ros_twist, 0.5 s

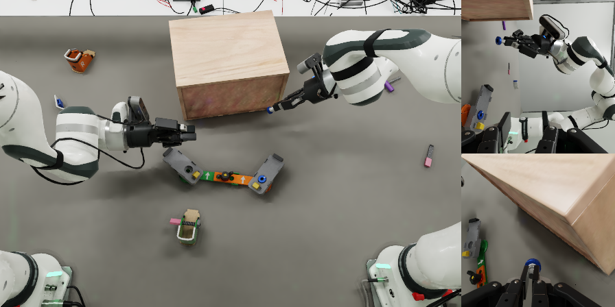R 490 -184 127, 2 72 -69, 70 -50 -51, 9. L 362 78 201, 0 -100 0, -1 0 100, 42. Camera -60 -3 1028, 40 -3 -92, -3 -100 2

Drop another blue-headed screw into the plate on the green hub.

right_twist: {linear: {x: -0.077, y: 0.114, z: 0.038}, angular: {x: 0.47, y: 0.00, z: 0.00}}
right_gripper: {position: 0.000}
left_twist: {linear: {x: -0.001, y: 0.000, z: -0.002}, angular: {x: 0.00, y: 0.00, z: 0.00}}
left_gripper: {position: 0.042}
